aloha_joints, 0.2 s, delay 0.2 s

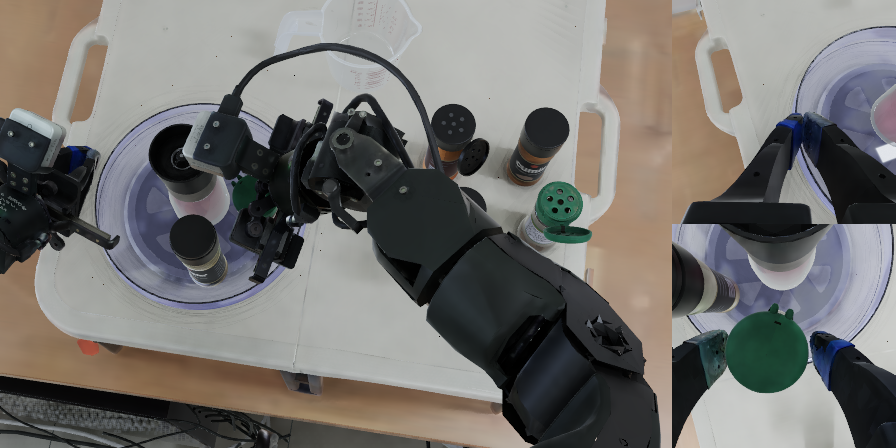R joints 50 6 -71 55 40 31 -45, 315 71 101, 7 47 -88, 98 -18 -1, 50. L joints -12 -46 44 61 -49 -10 -8, 344 237 78, 79 -28 -55, -33 -94 1, 0. Camera 58 -42 911, 29 5 -96, 16 -99 0
[-0.213, -0.803, 0.763, 1.057, -0.849, -0.181, -0.148, 0.00, 0.865, 0.108, -1.245, 0.967, 0.690, 0.548, -0.789, 0.54]

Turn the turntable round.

[-0.241, -0.755, 0.778, 0.965, -0.820, -0.210, -0.188, 0.00, 0.860, 0.167, -1.236, 1.045, 0.713, 0.547, -0.820, 0.57]
